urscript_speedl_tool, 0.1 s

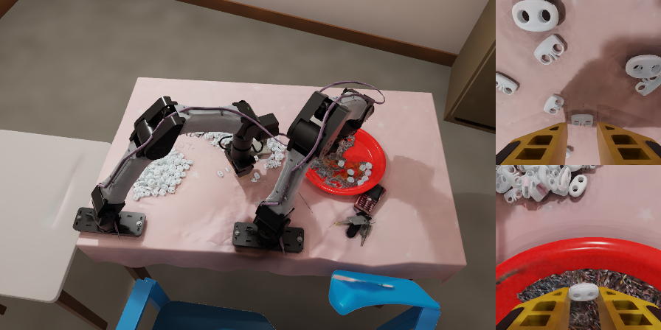R 211 1119 748, -43 90 13, 33 2 94, 20. L -33 1141 678, -10 99 -6, 48 0 -88, 22. Camera 1162, 0 85 52, 100 0 0

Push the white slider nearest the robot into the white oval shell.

speedl(in_tool([-0.013, 0.002, 0.037, 0.00, 0.00, 0.00]), a=5) # right
rq_move(220) # right
speedl(in_tool([-0.006, -0.001, 0.019, 0.00, 0.00, 0.00]), a=5) # left
rq_move(197) # left
